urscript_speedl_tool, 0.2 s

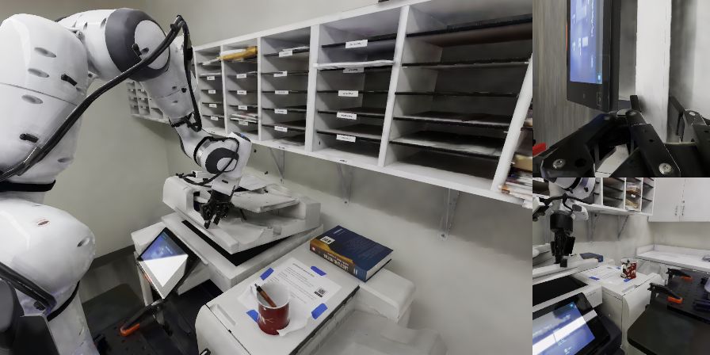R -206 472 829, -38 93 1, 70 28 66, 31. Camera 616, 0 34 94, 100 1 0

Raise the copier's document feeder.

speedl(in_tool([0.018, 0.014, -0.071, 0.19, 0.00, 0.04]), a=5)
rq_move(253)
